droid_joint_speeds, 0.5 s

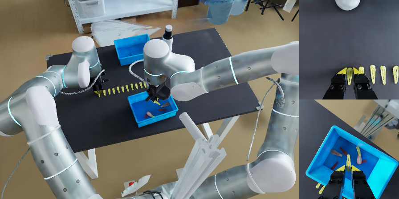R joints 30 -46 4 115 -46 31 -142, 495 -31 99, 0 0 -100, -58 82 0, 12. L joints -15 -54 29 80 27 38 -12, 679 248 13, 0 0 -100, -4 -100 0, 12. Camera -108 146 1091, 52 -13 -85, -25 -97 0

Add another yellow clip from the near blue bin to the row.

[-0.03, -0.03, -0.10, -0.18, 0.03, -0.03, 0.09, 0.91, 0.00, 0.00, 0.00, 0.00, 0.00, 0.00, 0.00, 0.92]
